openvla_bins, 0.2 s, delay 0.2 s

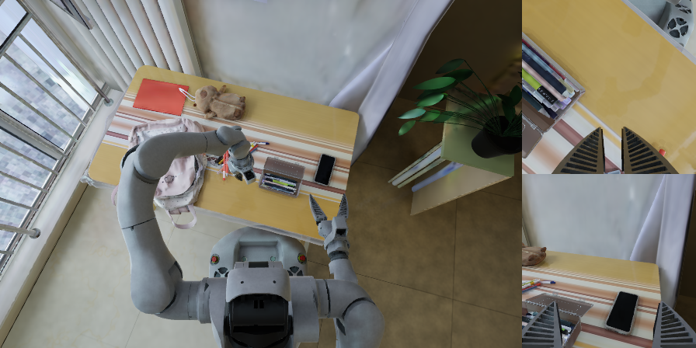R 255 89 1115, -1 -75 66, 100 -1 0, 119. L -74 11 1270, 1 35 94, -89 43 -15, 23. Camera 1277, 1 -33 -94

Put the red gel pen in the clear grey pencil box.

128 128 128 128 128 128 252 108 128 129 130 135 156 51
